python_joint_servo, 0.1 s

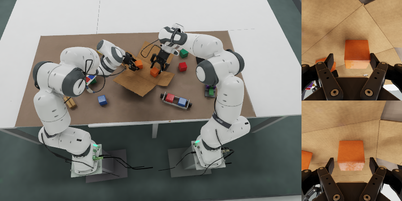R joints 11 30 7 -97 33 106 50, 513 -84 44, -43 44 -79, -72 -69 0, 74. L joints -19 20 -15 -118 -56 153 -85, 568 49 45, 15 -59 -79, 97 25 -1, 75. Camera -234 -6 1111, 43 -3 -90, -5 -100 1
right.servo_j([0.189, 0.523, 0.123, -1.700, 0.572, 1.841, 0.875])
right.gripper.move(0.074)
left.servo_j([-0.323, 0.346, -0.260, -2.066, -0.971, 2.665, -1.489])
left.gripper.move(0.075)

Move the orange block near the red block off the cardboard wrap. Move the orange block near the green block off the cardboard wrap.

right.servo_j([0.193, 0.524, 0.125, -1.710, 0.570, 1.856, 0.861])
left.servo_j([-0.329, 0.399, -0.265, -2.010, -0.972, 2.676, -1.478])
left.gripper.move(0.074)
